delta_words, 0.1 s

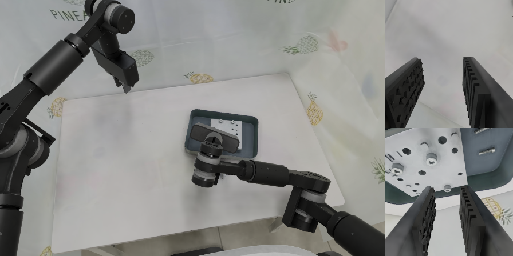R 83 830 470, 13 78 61, -94 -10 33, 19. L -218 684 557, 0 100 0, 77 0 -64, 30. Camera 943, 0 86 51, 100 0 0

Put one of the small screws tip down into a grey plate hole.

R left 20 up 1 away 7 tipnear 8 cw 12 tipleft 9 close 1 L left 1 up 1 tipaway 0 close 1
